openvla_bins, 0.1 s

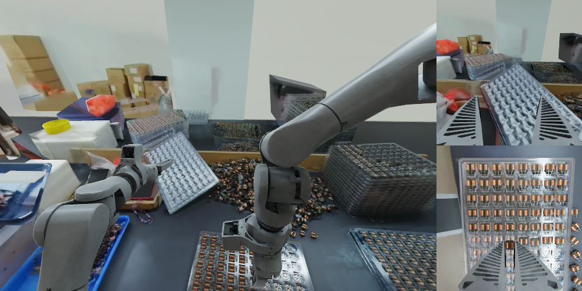R 102 358 474, 0 87 50, 12 -50 86, 17. L -246 60 687, 0 -17 98, 100 0 0, 119. Base. Camera 600, 1 -87 -50

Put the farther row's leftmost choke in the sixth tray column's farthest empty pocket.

128 128 129 128 128 128 31 128 128 128 128 128 128 252 128 128 128
